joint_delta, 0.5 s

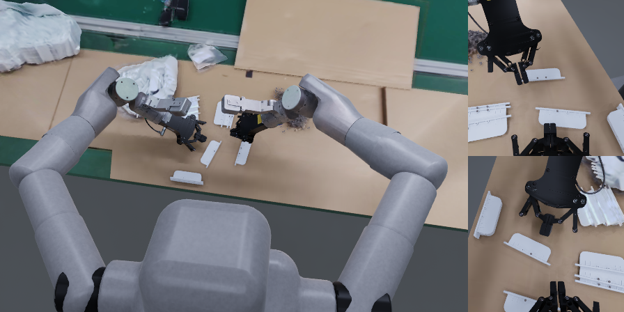R joints 82 28 -110 -73 54 11 42, 456 0 49, -3 64 -77, 100 7 2, 3. L joints -69 37 97 -55 -51 -18 -71, 437 91 34, -22 -80 -57, -96 27 0, 0. Camera -15 -25 1175, 34 2 -94, 7 -100 0

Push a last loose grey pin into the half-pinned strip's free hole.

R345585578387535406325498 L499494508495498500513500
